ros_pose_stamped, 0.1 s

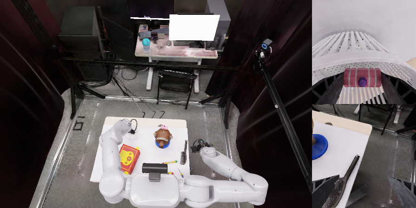R 368 -308 202, 57 13 -81, 26 -97 3, 78. L 542 255 70, 28 -1 -96, 50 85 14, 52. Camera -105 -16 1518, 54 3 -84, 4 -100 -1
right_pose: {position: {x: 0.3676, y: -0.3076, z: 0.2021}, orientation: {x: -0.943, y: -0.129, z: -0.307, w: 0.027}}
right_gripper: {position: 0.0784}
left_pose: {position: {x: 0.5424, y: 0.2552, z: 0.0700}, orientation: {x: 0.270, y: 0.953, z: 0.034, w: 0.137}}
left_gripper: {position: 0.0515}

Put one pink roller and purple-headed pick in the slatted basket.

left_pose: {position: {x: 0.5424, y: 0.2533, z: 0.0681}, orientation: {x: 0.270, y: 0.952, z: 0.031, w: 0.138}}
left_gripper: {position: 0.0104}
